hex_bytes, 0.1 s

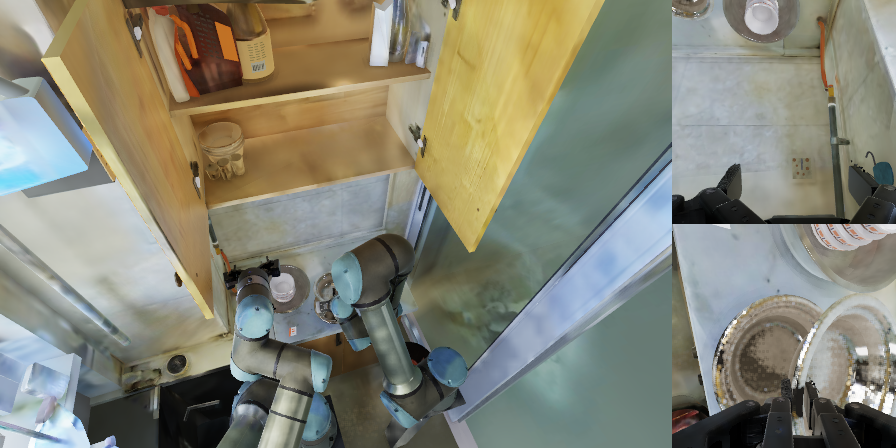R 1 1331 689, -7 86 50, -11 -50 86, 14. L -241 831 555, -25 54 80, -95 0 -30, 88. Camera 1470, 0 76 65, 100 0 0

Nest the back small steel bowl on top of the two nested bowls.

7F97FC7F7800800800FFF800800800800800800000
